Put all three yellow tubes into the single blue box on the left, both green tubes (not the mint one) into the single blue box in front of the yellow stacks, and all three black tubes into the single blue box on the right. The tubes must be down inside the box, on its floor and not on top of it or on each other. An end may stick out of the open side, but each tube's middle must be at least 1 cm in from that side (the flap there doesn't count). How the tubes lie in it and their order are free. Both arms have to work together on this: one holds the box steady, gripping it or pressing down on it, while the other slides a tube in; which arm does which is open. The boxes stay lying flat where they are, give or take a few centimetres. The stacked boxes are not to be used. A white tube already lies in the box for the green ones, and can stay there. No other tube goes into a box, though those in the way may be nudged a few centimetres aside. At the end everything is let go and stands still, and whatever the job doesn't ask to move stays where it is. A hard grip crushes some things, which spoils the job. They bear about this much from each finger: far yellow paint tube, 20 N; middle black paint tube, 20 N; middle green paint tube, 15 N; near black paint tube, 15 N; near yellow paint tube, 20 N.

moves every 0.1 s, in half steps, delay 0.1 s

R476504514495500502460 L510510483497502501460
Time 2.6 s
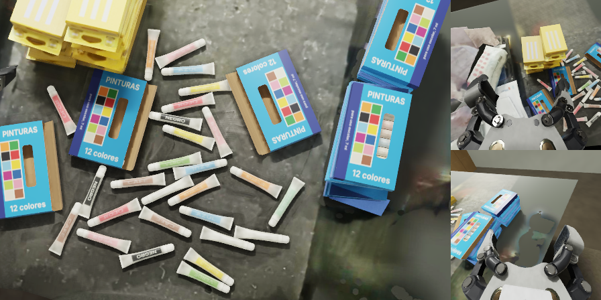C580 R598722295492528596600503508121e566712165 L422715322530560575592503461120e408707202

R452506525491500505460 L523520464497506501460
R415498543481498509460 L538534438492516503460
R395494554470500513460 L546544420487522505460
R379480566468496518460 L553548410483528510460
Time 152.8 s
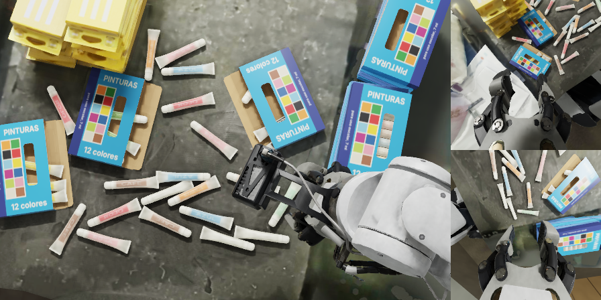C580 R526730273467593517546500589049e610669218 L411731282555569547565500424049e361627205

R549486483 L463478495499500506500e506470492
R524494491 L480490496
R510498498 L492494503
L501494507
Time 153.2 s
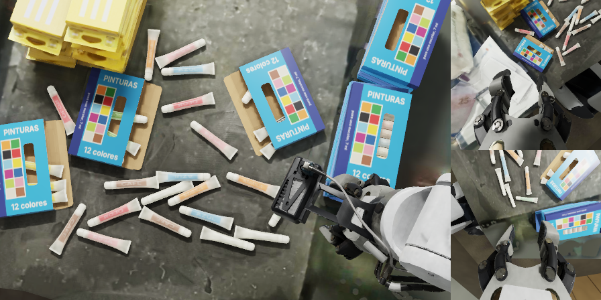C580 R534728270467593518547500588049e616665209 L405729280553572546565501424049e362622203

L502494505
L502494505
L500494504
L500494504
L501496503
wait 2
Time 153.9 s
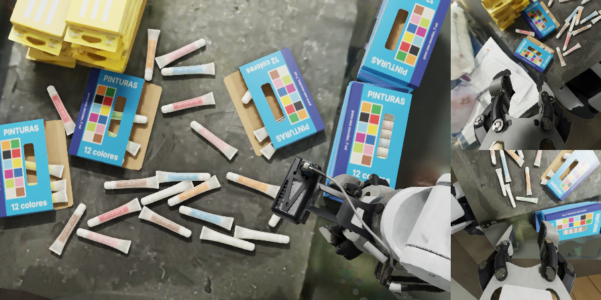C580 R534728270467593518547500589049e616664209 L405728280552571546565502424049e362622203

hold
hold
hold
hold
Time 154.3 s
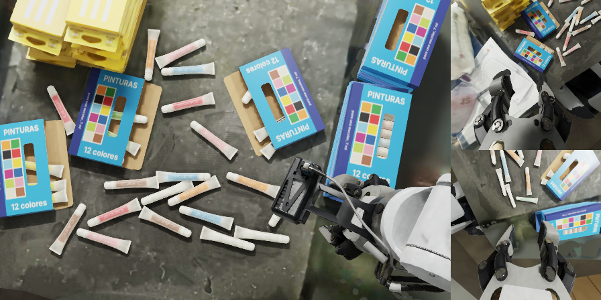C580 R534728270467593518547500589049e616664209 L405728280553571546565502424049e362622203

hold
hold
hold
hold
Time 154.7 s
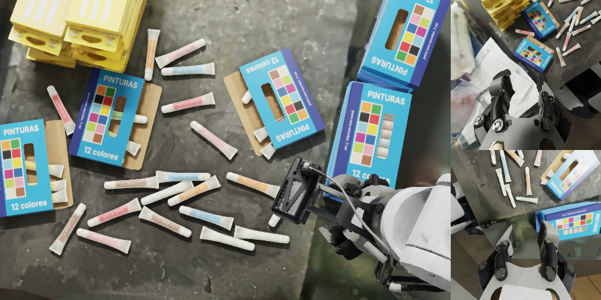C580 R534728270467593518547500589049e616664209 L405728280553571546565502424049e362622203

hold
hold
hold
hold
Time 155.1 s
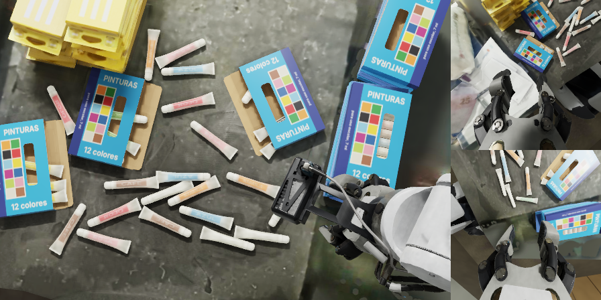C580 R534728270467593518547500589049e616664209 L405728280553571546565502424049e362622203

done
